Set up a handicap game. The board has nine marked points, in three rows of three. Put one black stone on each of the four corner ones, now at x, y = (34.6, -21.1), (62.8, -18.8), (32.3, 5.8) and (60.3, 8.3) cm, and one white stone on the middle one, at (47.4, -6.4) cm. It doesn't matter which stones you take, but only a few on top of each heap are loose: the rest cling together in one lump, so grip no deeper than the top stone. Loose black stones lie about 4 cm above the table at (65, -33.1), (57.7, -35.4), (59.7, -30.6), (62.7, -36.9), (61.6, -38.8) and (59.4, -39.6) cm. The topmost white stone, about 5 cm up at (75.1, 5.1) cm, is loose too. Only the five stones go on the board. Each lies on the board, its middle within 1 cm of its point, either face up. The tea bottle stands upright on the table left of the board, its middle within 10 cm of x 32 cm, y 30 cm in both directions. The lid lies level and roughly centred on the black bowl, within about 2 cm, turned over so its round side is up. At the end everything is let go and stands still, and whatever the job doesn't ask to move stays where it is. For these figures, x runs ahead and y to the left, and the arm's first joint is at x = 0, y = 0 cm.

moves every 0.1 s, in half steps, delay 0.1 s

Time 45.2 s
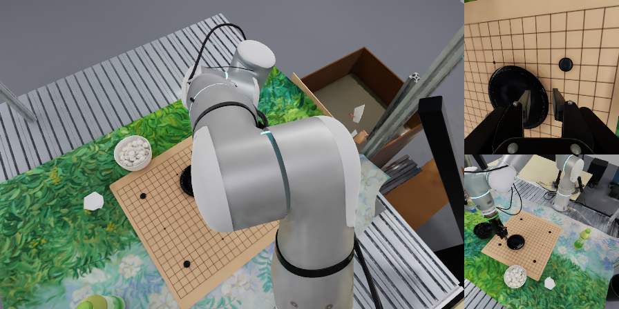C563 R477738361465592482423461450029e511579278

R546484475479526541500
R544486471477526542500
R545510473478526539500
R546534475479524537500
R532550483485516522489
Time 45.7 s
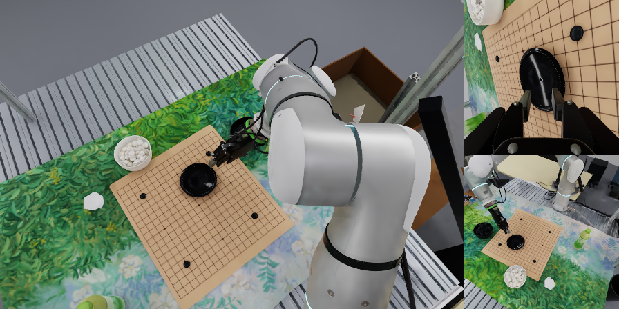C563 R483735353430568477437427475028e531585283

R522556495493508508489
R503530501497502504489
R496510502
R498500505
R500498504
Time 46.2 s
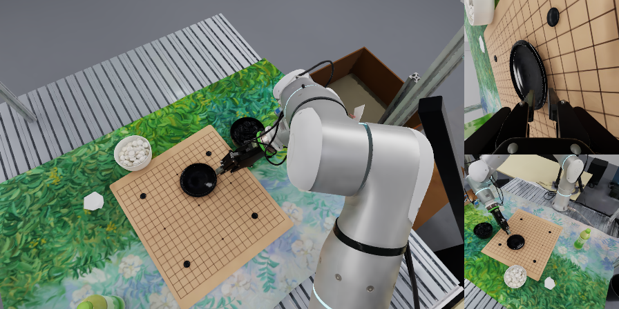C563 R487743351425562478441421483017e538593289

hold
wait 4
R492514498
R483526493
R476528490
R471522484
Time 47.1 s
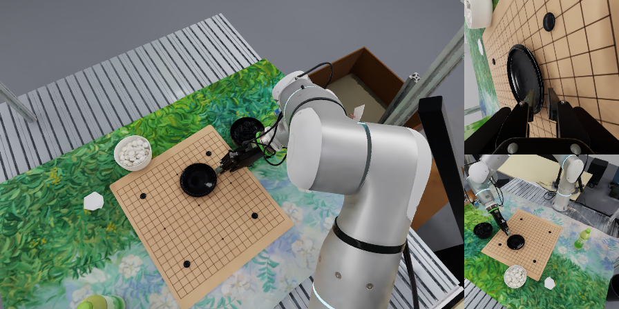C563 R485745352424562479441421483017e538594290

R472512486
R474506487
R484506493500498500495
R494506494500498500495
R499506498502500499482
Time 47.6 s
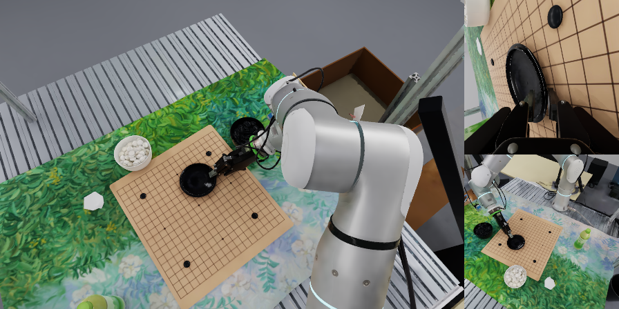C563 R481748349424561478441421483015e536595291

R500504500502500499486
R500502496500500500487
R498500496500498500491
R498500496500498500491
R499502498500500500491
hold
R500478500
R500456500
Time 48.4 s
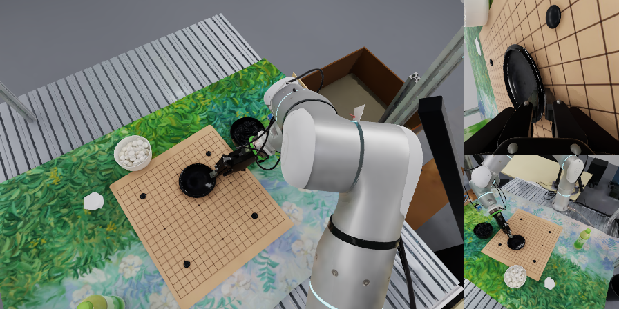C563 R481748349424561478441421483009e535593290

R506426506507496483491
R508406511512494468491
R496392514519488460491
R493396513521486454491
R491406509521488454491
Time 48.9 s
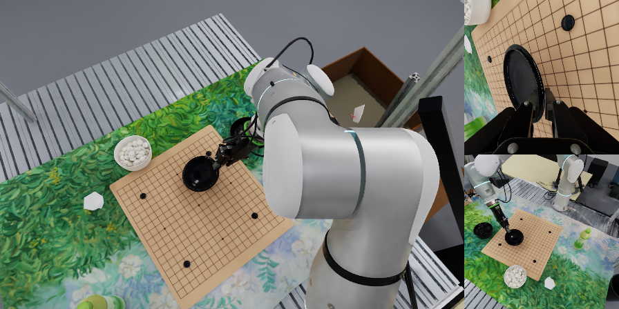C563 R485731352442579480424439476009e527577276

R490414508521486454491
R494426506521486454491
R493434508523486455491
R494446506522486456491
R495456503522486456491
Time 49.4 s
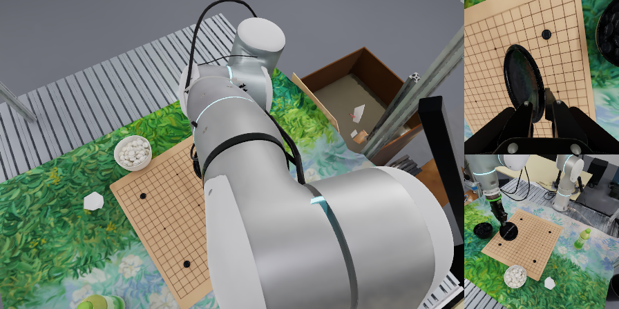C563 R488714357483598494409482462009e514563254

R498466505522488456491
R499472503520488457491
R503478505520486457491
R507482508522488456491
R511490508522490456491
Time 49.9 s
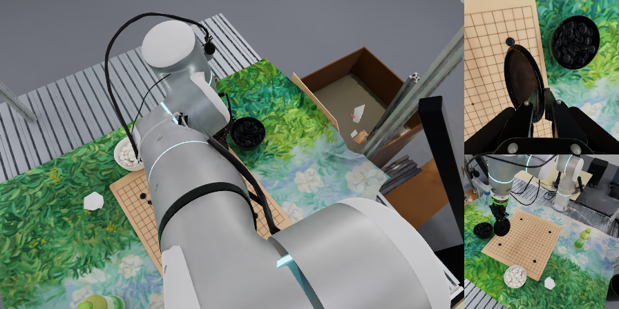C563 R491704363524596516415528456009e508560245

R514496508522488456491
R518504513522488456491
R522512511522490456491
R527520515522492456491
R527526517522492456491
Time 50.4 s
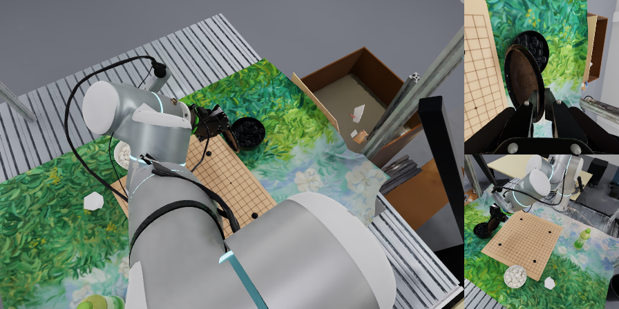C563 R495700370555573540437568462009e500561246

R529530520523492455491
R529534520523492455491
R530538522523492455491
R530540525525492454491
R530552525524492453491
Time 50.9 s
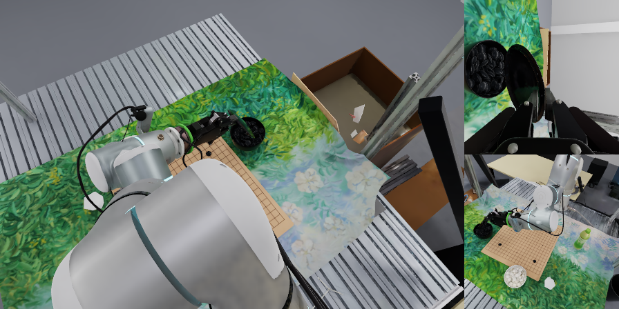C563 R501703378573536559469593481009e481572256

R527562529525492454491
R521566525521492463491
R518562520513494470491
R510536510507498483491
R501516506503498494491
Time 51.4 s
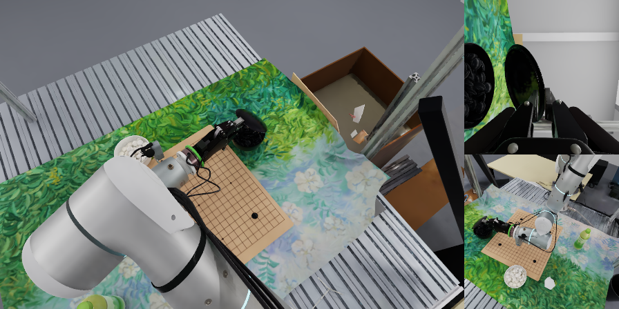C563 R506714383575502566499600499009e457596268

R497502506
R498498505
R499496503
R499496503
hold
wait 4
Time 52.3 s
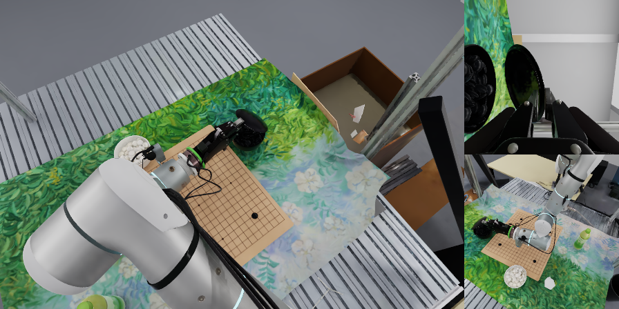C563 R506715384574500567500600500009e454600269

R498516501
R496530502
R497534499
R497532499
R499518498497500499514
R499506498498502501509
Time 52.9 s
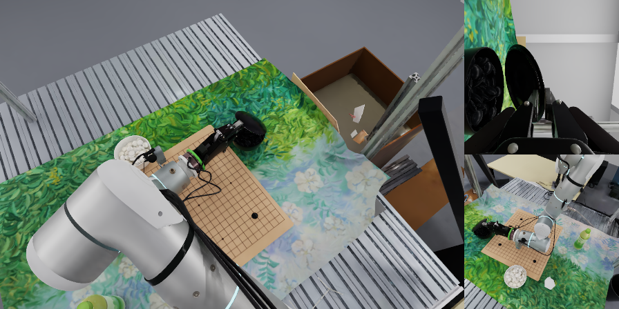C563 R505720385574499567500600500009e452603270

R501496497498502501521
R497488499498500501513
R498494496500500500511
R498504492500500500505
R493516488496500502500
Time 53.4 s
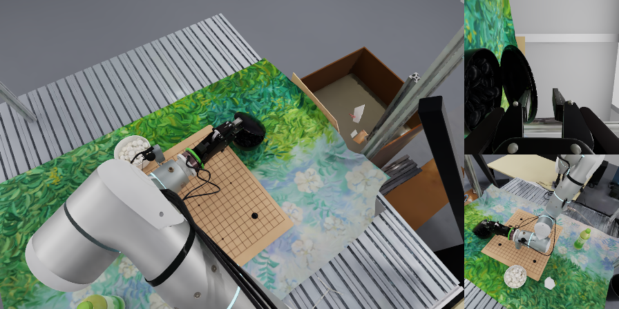C563 R505719385575500566500600500030e453602270

R490520485493500504500
R487526484490500510500
R490526485487500514500
R496524489481500520500
R501524490478502526500
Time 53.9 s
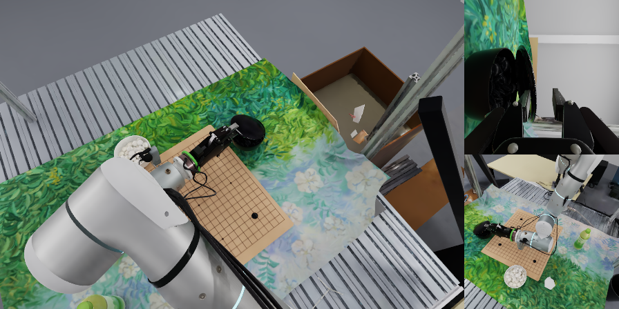C563 R501724382574511567493599492030e456598269

R510518492474504532500
R511516496472504536500
R517510498468504538500
R519508501469504540500
R523502504473506538500
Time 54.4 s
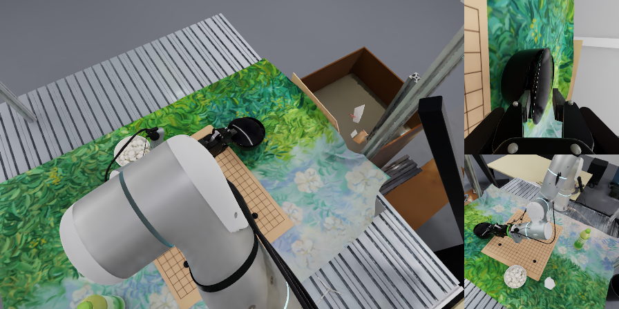C563 R499732381564548559466587465030e477582269

R524500503474506532500
R516498500482506526500
R506494499488504520500
R492496493494502510500
R486494487
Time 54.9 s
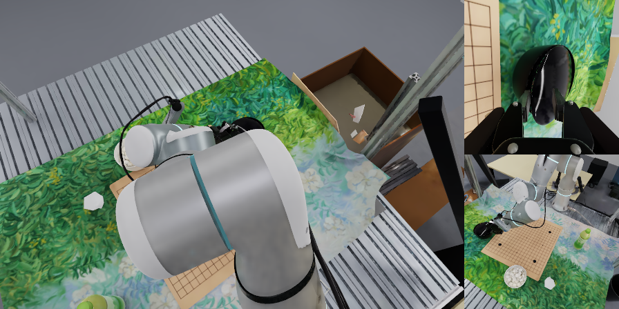C563 R501733381553571546447570452030e492574268

R473496480
R468494474
R476496481
R487500489
R496502493
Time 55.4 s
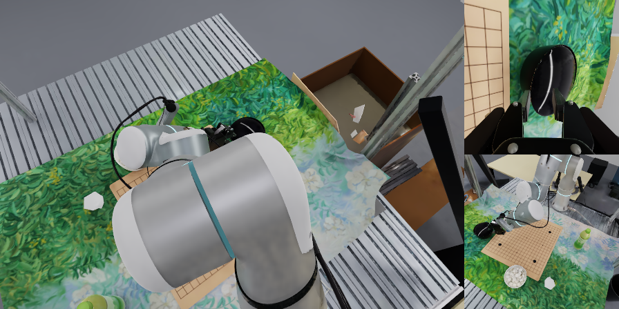C563 R497732378552572546446570452030e493573266

R501502493
R499502494
R500502496
R500502496
hold
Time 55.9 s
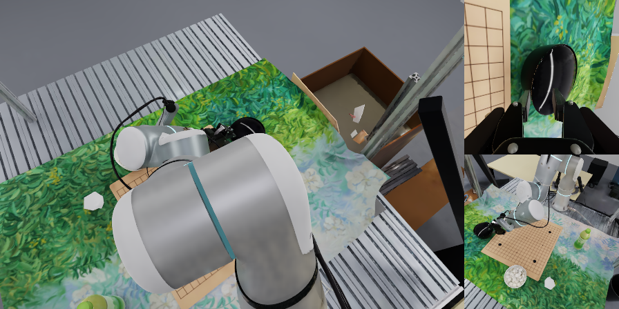C563 R497732377552572546446570452030e493572265

hold
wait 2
R498480501
R498458501
R459448500493496508500
R419450494485492515500
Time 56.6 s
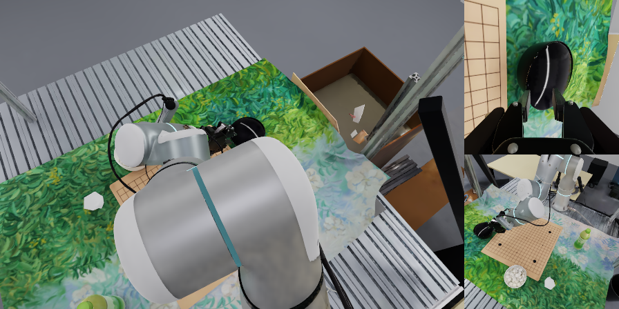C563 R497728376552573544447568450030e494571263

R376466499482488521500
R352484501479486525500
R347496500478486526500
R349500499477486524500
R349500499477486524500
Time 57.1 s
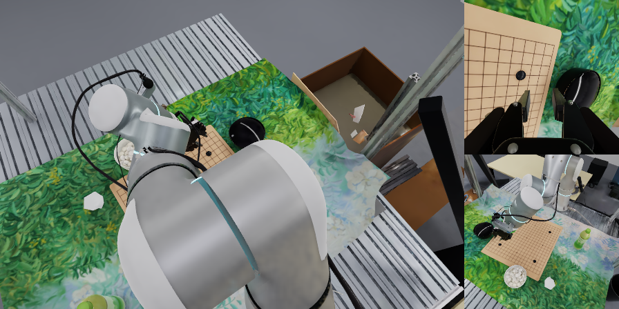C563 R470725372534589531443546432030e495570262

R345500501477486524500
R345500501475488525500
R346500502475488525500
R347498504476488527500
R349500503476490527500
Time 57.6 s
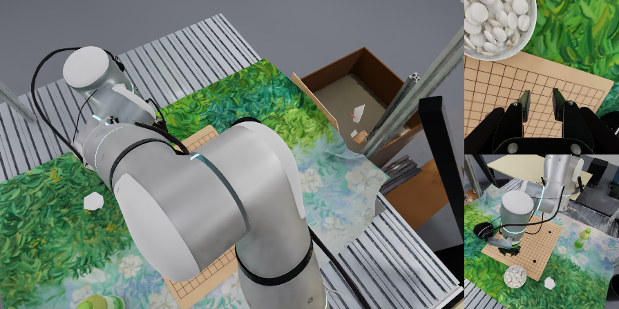C563 R435726368513599511447516417030e493577271

R363504504477492524500
R376510507479492520500
R421524509487496514500
R459536513495498507500
R491528505
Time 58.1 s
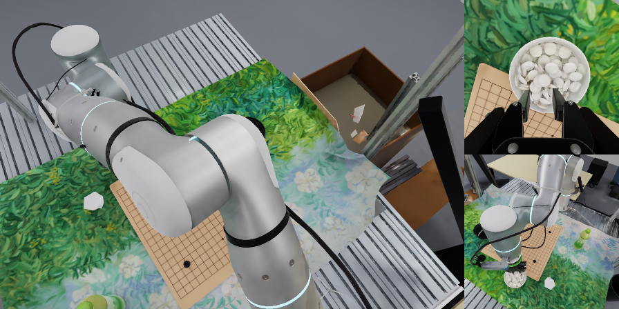C563 R409729367497600494453494412030e488589283

R499514503
R500502504
R498500505
R500500504
R500500504
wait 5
R500514500
R502530499
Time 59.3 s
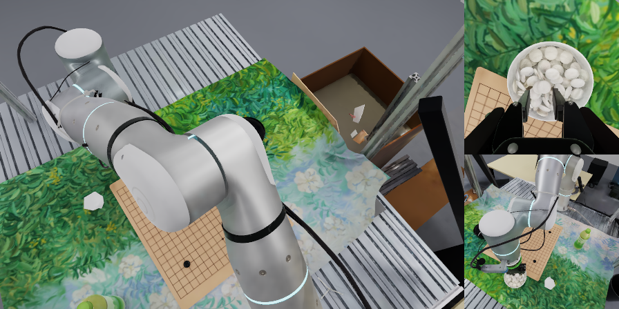C563 R408732368496600494453493412030e487592285

R505540497
R508544493
R506534494
R503526494
R502514495500500500493
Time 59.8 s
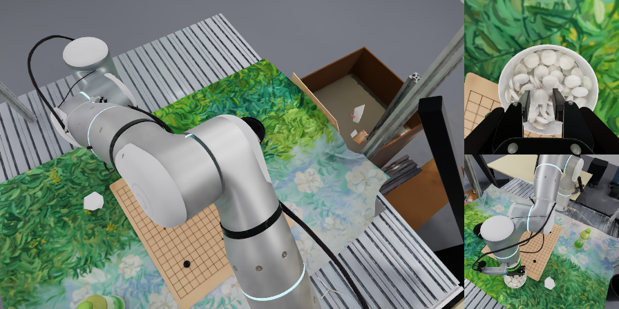C563 R408739368496600494452492412030e486594287

R502506495500500500493
R503504496499500498470
R502502499499500498476
R500500500500500500477
R501500497500500500481
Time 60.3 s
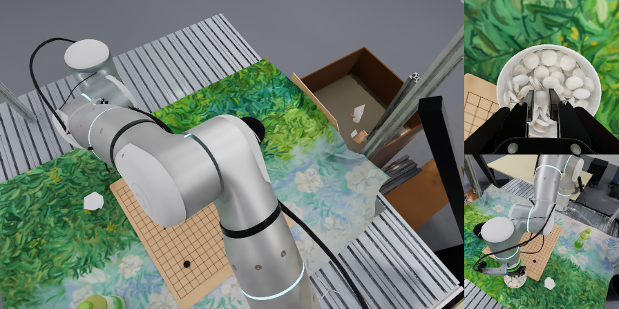C563 R408740368496600494452492413019e486595287

R501502497500500500481
R501500497500500500481
hold
R500498500
R498494501
R498490501
R497484504
R496474505
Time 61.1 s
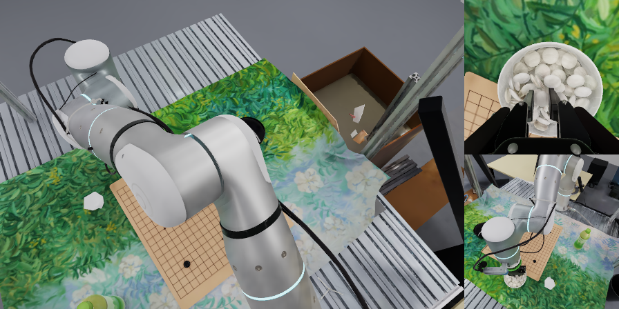C563 R409740367496600493452492413019e486594287

R494468506
R494460506
R495454503
R504458495
R515464490
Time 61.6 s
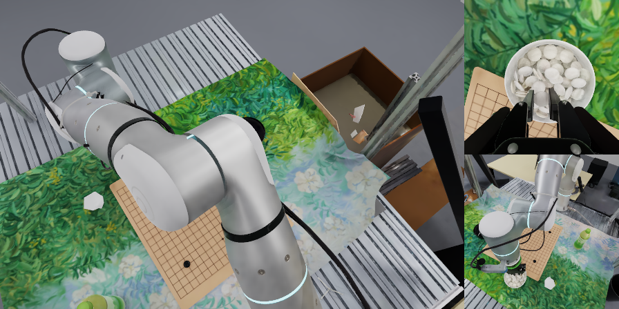C563 R409733367496600493452492413019e488591284

R551488465
R581506444
R610518422
R619520414
R620518411
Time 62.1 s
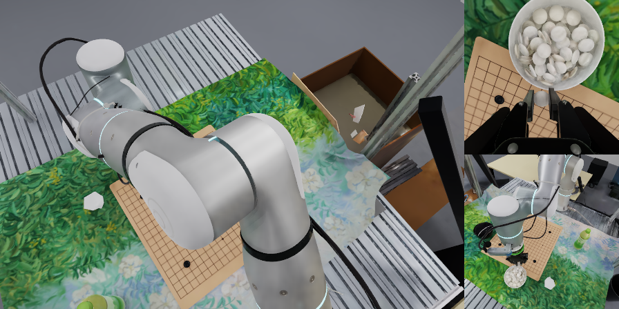C563 R423732357495600494452493412019e496580277

R620518411
R620518411
R620518411
R620518411
R618518412
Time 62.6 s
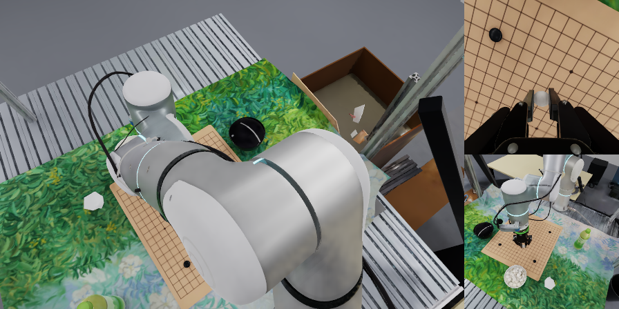C563 R449736338495600494453493412019e508569264

R605532422
R592546431
R559554454
R535558472
R512546489
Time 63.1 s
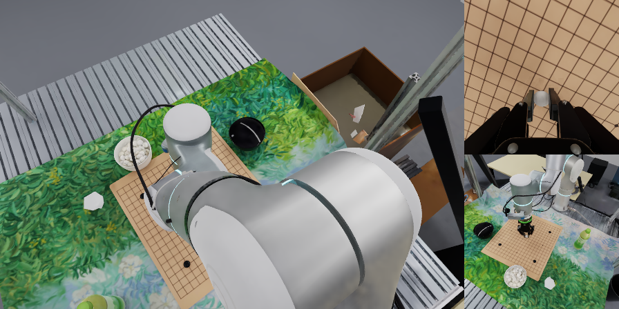C563 R468744324495600495452493412019e513565258

R508536489
R503520494499498498515
R501508497499500498515
R499502498499500498515
R500500500500500500509
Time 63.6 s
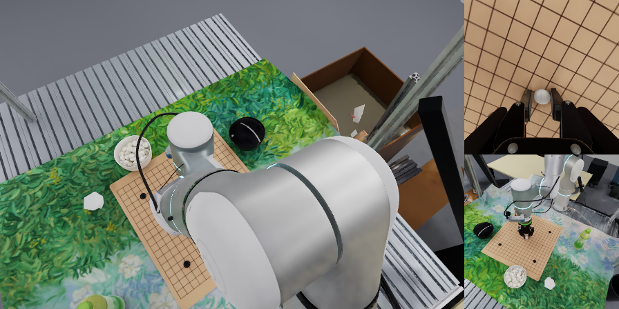C563 R469750323496600494452493412029e511568262

hold
hold
hold
hold
R500482500
R500464500
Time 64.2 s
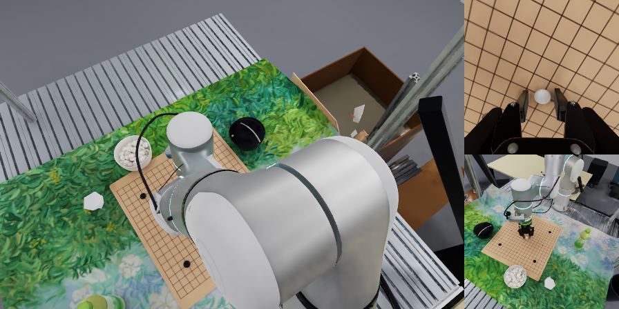C563 R469750323496600493452492413034e512567261

R492434490503500501510
R487412477503500501510
R484406454503498501527
R482408442504498503519
R485418440503498501517
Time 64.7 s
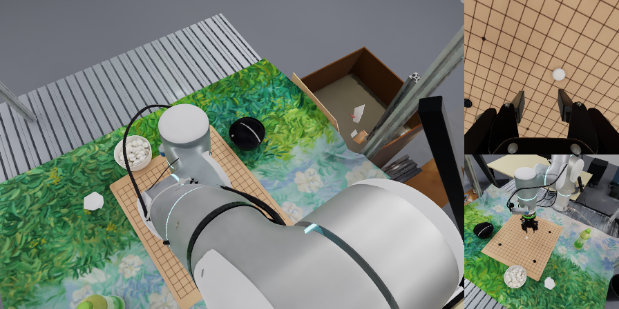C563 R468734315496600492451491413050e516560246

R488426445
R489444463504498500518
R492462477504498500518
R497482486503498501518
R498494492501498502505
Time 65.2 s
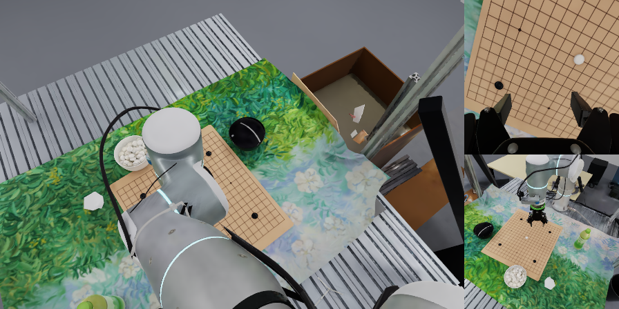C563 R466721305496600494452493413077e521556227

R500498496
hold
hold
hold
hold
